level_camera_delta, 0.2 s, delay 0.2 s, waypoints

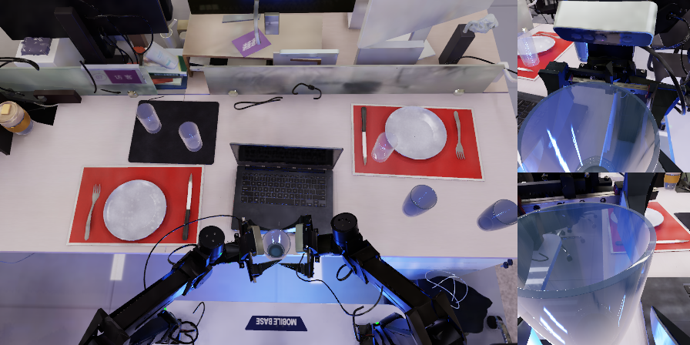R 23 1061 217, -96 27 2, 3 1 100, 86. L -1 1027 213, 95 27 18, 19 -1 -98, 74. Camera 1209, -4 92 38, 100 4 0

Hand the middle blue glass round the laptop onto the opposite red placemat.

R562492495499499500501 L429502496499488500484
